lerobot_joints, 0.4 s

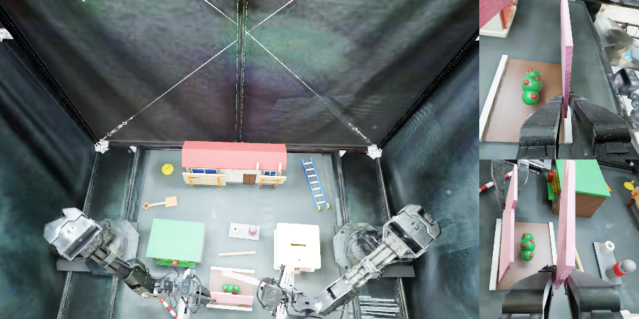R joints 39 -3 31 -60 54 78, -128 -81 170, 33 70 -64, 94 -19 29, 3. L joints -37 5 51 -47 -40 15, -177 72 95, -12 -90 -41, -98 5 19, 4. Camera -216 4 1238, 43 -1 -90, 2 -100 2
{"right_j1.pos": 39.1, "right_j2.pos": -3.4, "right_j3.pos": 30.6, "right_j4.pos": -59.7, "right_j5.pos": 54.3, "right_j6.pos": 77.5, "right_grip.pos": 5, "left_j1.pos": -37.3, "left_j2.pos": 5.1, "left_j3.pos": 50.6, "left_j4.pos": -47.2, "left_j5.pos": -39.8, "left_j6.pos": 15.0, "left_grip.pos": 6}

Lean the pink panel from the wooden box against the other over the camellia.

{"right_j1.pos": 33.0, "right_j2.pos": 7.2, "right_j3.pos": 33.2, "right_j4.pos": -70.1, "right_j5.pos": 44.2, "right_j6.pos": 78.3, "right_grip.pos": 0, "left_j1.pos": -38.0, "left_j2.pos": 5.0, "left_j3.pos": 51.5, "left_j4.pos": -47.4, "left_j5.pos": -40.2, "left_j6.pos": 14.9, "left_grip.pos": 0}
